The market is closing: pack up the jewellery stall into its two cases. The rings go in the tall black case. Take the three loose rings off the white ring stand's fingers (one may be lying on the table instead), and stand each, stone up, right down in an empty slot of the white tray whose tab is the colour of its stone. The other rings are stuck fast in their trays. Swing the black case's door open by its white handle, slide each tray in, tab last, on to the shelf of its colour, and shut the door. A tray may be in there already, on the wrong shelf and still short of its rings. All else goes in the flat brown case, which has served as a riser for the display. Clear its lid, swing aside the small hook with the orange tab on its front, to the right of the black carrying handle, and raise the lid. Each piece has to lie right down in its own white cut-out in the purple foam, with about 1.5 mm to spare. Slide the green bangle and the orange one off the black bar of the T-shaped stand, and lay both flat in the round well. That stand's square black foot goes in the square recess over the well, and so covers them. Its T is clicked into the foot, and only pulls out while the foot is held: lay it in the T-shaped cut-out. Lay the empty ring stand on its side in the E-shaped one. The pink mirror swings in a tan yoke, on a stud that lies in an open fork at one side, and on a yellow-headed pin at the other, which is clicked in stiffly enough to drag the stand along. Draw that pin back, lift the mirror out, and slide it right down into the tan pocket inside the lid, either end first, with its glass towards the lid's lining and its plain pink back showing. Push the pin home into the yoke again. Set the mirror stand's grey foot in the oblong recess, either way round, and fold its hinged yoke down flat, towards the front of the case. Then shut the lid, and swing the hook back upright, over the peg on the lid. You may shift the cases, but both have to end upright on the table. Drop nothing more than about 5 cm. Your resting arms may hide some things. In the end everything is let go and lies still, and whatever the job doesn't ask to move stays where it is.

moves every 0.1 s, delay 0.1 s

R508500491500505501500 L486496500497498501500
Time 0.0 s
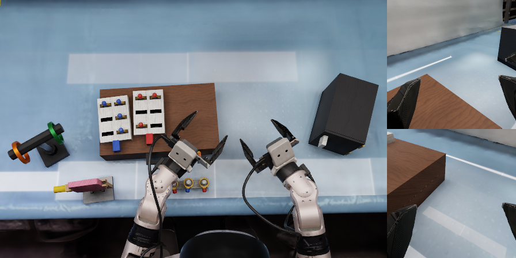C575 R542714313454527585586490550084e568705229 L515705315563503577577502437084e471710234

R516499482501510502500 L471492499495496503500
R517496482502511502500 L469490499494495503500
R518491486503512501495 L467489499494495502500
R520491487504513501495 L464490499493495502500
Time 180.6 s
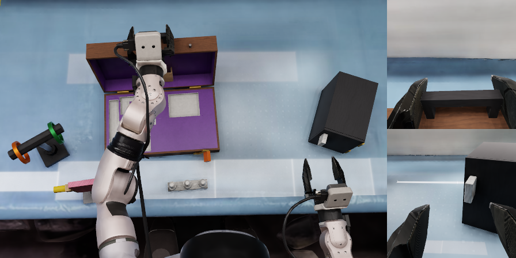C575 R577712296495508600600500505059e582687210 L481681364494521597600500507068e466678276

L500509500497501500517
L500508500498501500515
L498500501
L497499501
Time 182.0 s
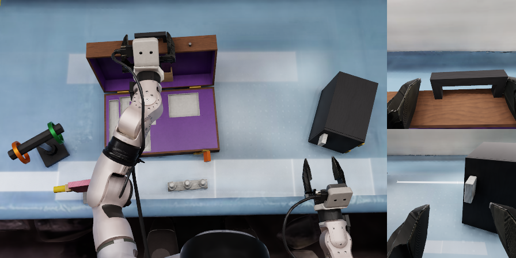C575 R577712296495508600600500505059e582687210 L479684359493526596600502506083e462680274

L511482484502511507500
L511485486503512508500
L512489486502514510500
L512491487502514510500
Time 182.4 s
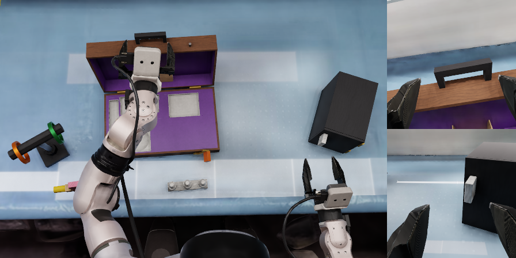C575 R577712296495508600600500505059e582687210 L480681353500527596599513496083e456679271

L512491487502514510500
L512492487501514510500
L511493487501514510500
L510493487501514510500
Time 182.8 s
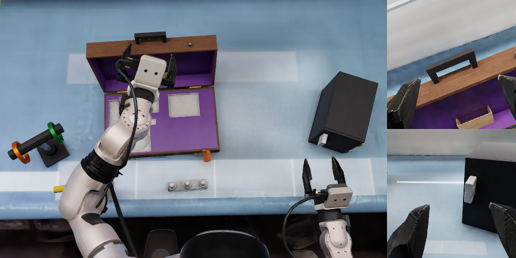C575 R577712296495508600600500505059e582687210 L483681347513530594594527478083e450677269

L510492487502514509500
L510492487503513510500
L510492488503513509500
L510493488503513510500
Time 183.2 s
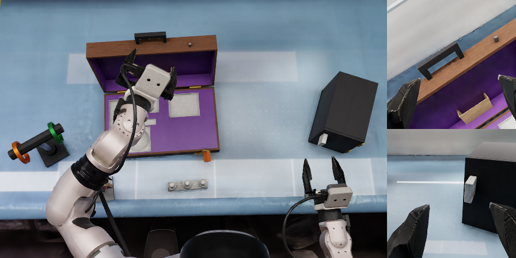C575 R577712296495508600600500505059e582687210 L484682343522533592587537466083e446674266

L509493488502513510500
L509492488503513510500
L509492488503513510500
L509493488503514510500
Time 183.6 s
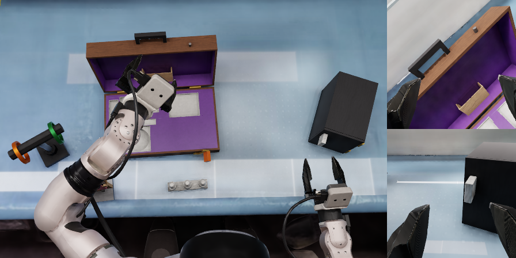C575 R577712296495508600600500505059e582687210 L485683338530538588575547454083e443671264

L510492488503514510494
L510493488503514510494
L510494487503514510493
L510495487503514510500
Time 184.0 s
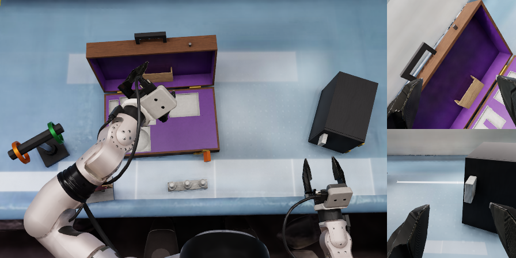C575 R577712296495508600600500505059e582687210 L487684334537543582561556443078e441668262

L509495487503514510494
L510495488502514510500
L509496488502514510494
L509497488502514510500
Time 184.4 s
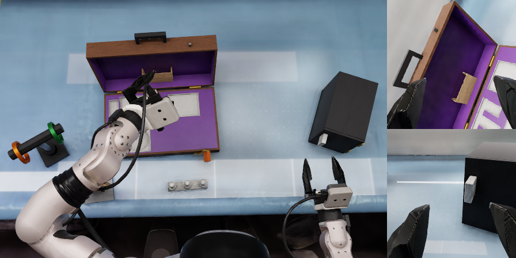C575 R577712296495508600600500505059e582687210 L489685329543549576544562435071e439665260

L508498488502514510494
L509498488503514510500
L509498487503514511495
L508499487502514511500
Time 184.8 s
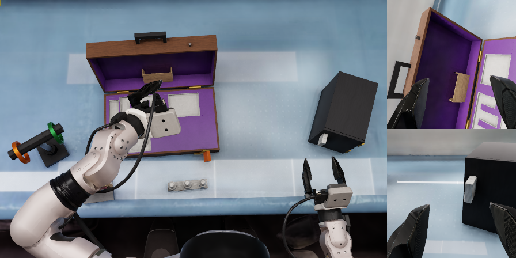C575 R577712296495508600600500505059e582687210 L490687324546556569526566429064e438662258

L508500487502514511494
L508501487502514511500
L508501487502514511494
L508501487502514511500
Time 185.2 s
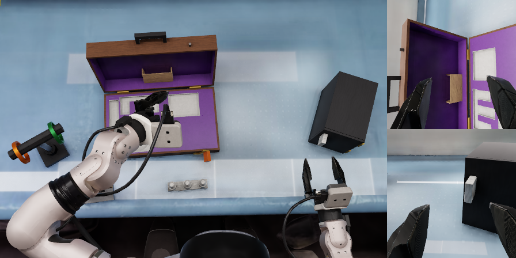C575 R577712296495508600600500505059e582687210 L492689319548562562506568427057e437661257

L507503487501514511494
L507503486501515511500
L507504486501515512494
L507504486502515512500
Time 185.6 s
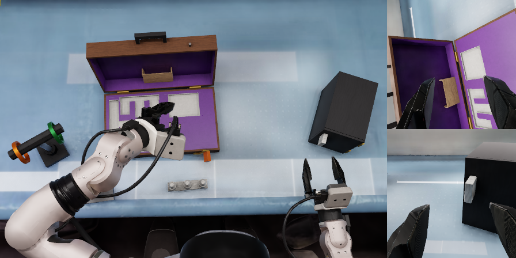C575 R577712296495508600600500505059e582687210 L493692314548570554486566426050e437660257

L507507484502516514493
L508509482501518515495
L508510481500519516492
L509511481500519516494
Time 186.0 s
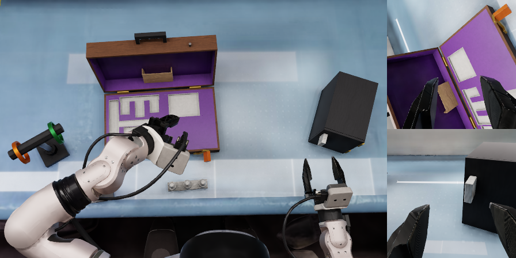C575 R577712296495508600600500505059e582687210 L494695309544578545463562431042e438659258

L508513480500519516493
L508513480500519516500
L507514480500519516500
L508514480500520516500e507506511
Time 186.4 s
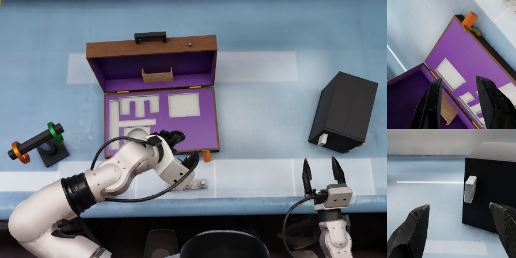C575 R577712296495508600600500505059e582687210 L496700302537586536439551440035e439659260

L507516480500519517500e508507512
L507515481501519517500
L505515482501519516500
L505517482500519516500
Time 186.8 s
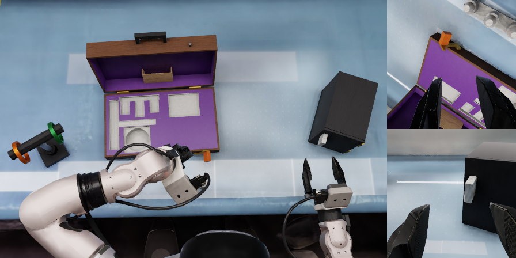C575 R577712296495508600600500505059e582687210 L498706295526592528419537454035e443661265

L505518481500519517500
L505518482500519517500
L502512488501513512500
L502511491501511510500
